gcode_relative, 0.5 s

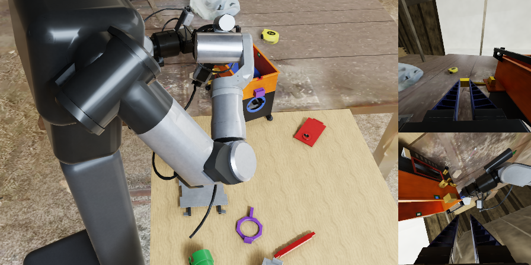R 360 119 264, 28 77 -57, -74 55 39, 28. L 492 295 147, 100 -7 -2, -7 -100 0, 23. Camera -108 -718 895, 32 61 -73, 89 -46 0

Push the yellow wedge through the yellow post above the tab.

T1 G91 G1 X0.0 Y0.0 Z0.0 A0.0 B0.0 C0.0 S28.6
T2 G91 G1 X0.2 Y0.3 Z0.6 A0.0 B-0.7 C-0.4 S0.0
